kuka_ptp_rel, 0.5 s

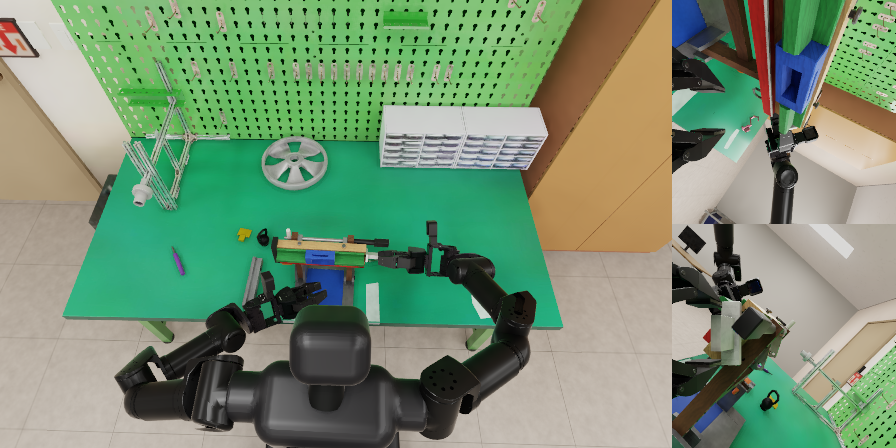R joints -62 -53 88 -74 -98 20 66, 480 -144 244, 3 100 0, 68 -2 -73, 56. L joints 1 58 -39 -122 67 2 -12, 374 46 212, 49 -87 -10, -75 -48 45, 39. Camera -151 -29 1428, 54 2 -84, 4 -100 0

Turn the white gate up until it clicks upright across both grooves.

R: PTP_REL {A1 0.12, A2 0.76, A3 -0.19, A4 -1.05, A5 -0.53, A6 -0.17, A7 -1.94}
R: GRIP(55.7)
L: GRIP(39.7)
